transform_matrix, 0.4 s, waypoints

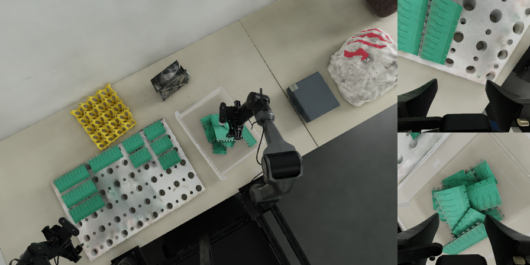R 294 -324 92, -4 39 -92, 82 -52 -25, 77. L 203 407 128, -1 0 -100, -93 -38 1, 82. Camera 194 -121 1111, 13 -8 -99, -48 -88 0
right matrix: 0.576 0.816 -0.037 0.294 0.762 -0.520 0.385 -0.324 0.295 -0.250 -0.922 0.092; gripper: 0.077
left matrix: 0.378 -0.926 -0.013 0.203 -0.926 -0.378 0.000 0.407 -0.005 0.012 -1.000 0.128; gripper: 0.082

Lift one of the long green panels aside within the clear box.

right matrix: 0.351 0.936 0.003 0.290 0.866 -0.326 0.380 -0.292 0.356 -0.131 -0.925 0.084
left matrix: 0.377 -0.926 -0.014 0.203 -0.926 -0.377 0.000 0.407 -0.005 0.013 -1.000 0.128
